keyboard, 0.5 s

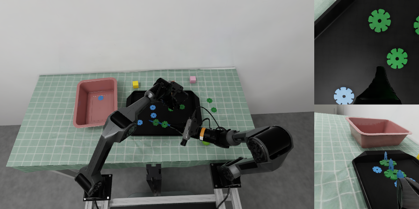R 66 785 328, -87 30 38, 34 -18 92, 1. L 58 874 493, 17 98 13, 76 -4 -65, 48. Camera 932, -1 87 49, 100 1 0

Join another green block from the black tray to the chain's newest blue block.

R> d1 w1 x1 L> d1 f8 s1
